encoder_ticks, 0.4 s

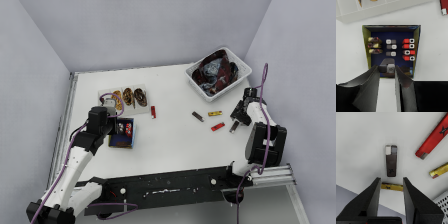R joints -18 91 57 -38 7 22, 292 -411 58, 27 -22 -94, 66 75 1, 42. L joints -19 58 51 -35 -7 -6, 277 232 179, 73 -11 -67, -16 -99 -1, 23. Camera -128 -1 987, 48 -3 -87, -9 -100 -2
1839,3078,2701,1618,2125,2296,42,1834,2712,2625,1649,1966,1978,23

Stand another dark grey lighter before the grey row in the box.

1839,3093,2681,1653,2124,2297,43,1838,2729,2562,1718,1973,1977,12
